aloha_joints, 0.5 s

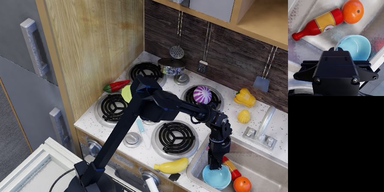R joints -25 32 10 -17 53 33, 294 -180 -8, -21 -19 -96, -70 -65 28, 4. Camera -228 -323 874, 52 38 -76, 59 -81 0
[-0.438, 0.565, 0.178, -0.296, 0.930, 0.577, 0.08]

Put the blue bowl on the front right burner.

[-0.404, 0.460, 0.189, -0.273, 1.015, 0.566, 0.00]
